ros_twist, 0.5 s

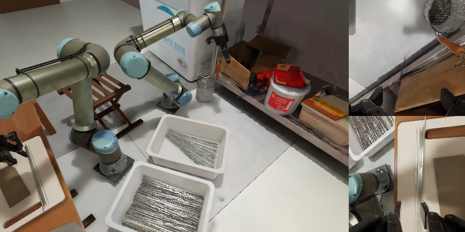R -83 -586 414, 9 26 -96, -33 -90 -28, 33. L 315 448 413, 39 19 -90, -46 89 -1, 88. Camera 592 -638 1013, -36 61 -71, 86 51 0

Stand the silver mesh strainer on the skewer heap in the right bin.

right_twist: {linear: {x: 0.000, y: 0.000, z: 0.000}, angular: {x: 0.00, y: 0.00, z: 0.00}}
right_gripper: {position: 0.033}
left_twist: {linear: {x: -0.139, y: 0.103, z: -0.066}, angular: {x: 0.01, y: 0.02, z: 0.91}}
left_gripper: {position: 0.088}
